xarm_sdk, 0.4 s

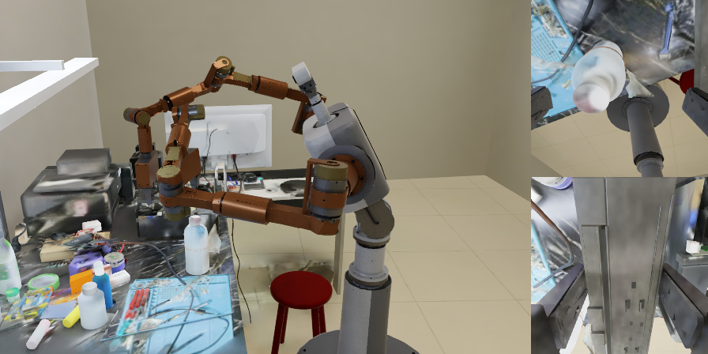R 774 -63 213, -1 1 -100, 6 -100 -1, 39. L 622 13 246, -9 1 -100, -25 -97 1, 84. Base. Camera 310 1463 854, 4 -94 -34, -100 -4 0
right.set_servo_cartesian([773.6, -62.7, 213.1, -179.3, 0.3, 3.5])
right.set_gripper_position(395)
left.set_servo_cartesian([621.8, 12.7, 246.1, 179.4, 5.2, -14.4])
left.set_gripper_position(849)
base.move(0.0, 0.0, 0.0)

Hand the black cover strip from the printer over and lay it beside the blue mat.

right.set_servo_cartesian([773.6, -62.8, 213.1, -179.4, 0.2, 3.6])
right.set_gripper_position(334)
left.set_servo_cartesian([626.6, -47.7, 253.8, 181.2, 2.8, -2.8])
